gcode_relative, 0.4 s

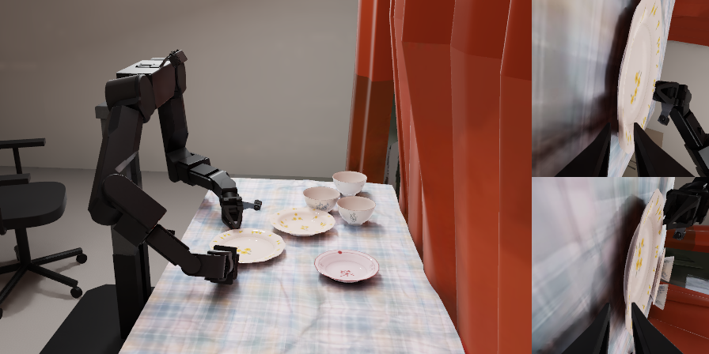R 321 -354 26, 14 89 -44, 6 44 90, 20. L 295 -122 30, 30 -85 -43, 14 -41 90, 22. Camera 566 -1766 813, -10 93 -34, 99 10 0

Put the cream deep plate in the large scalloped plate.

T1 G91 G1 X30.6 Y-27.3 Z12.1 A-0.7 B0.6 C-5.6 S26.1
T2 G91 G1 X13.3 Y54.8 Z17.5 A-1.1 B-0.3 C6.0 S26.2
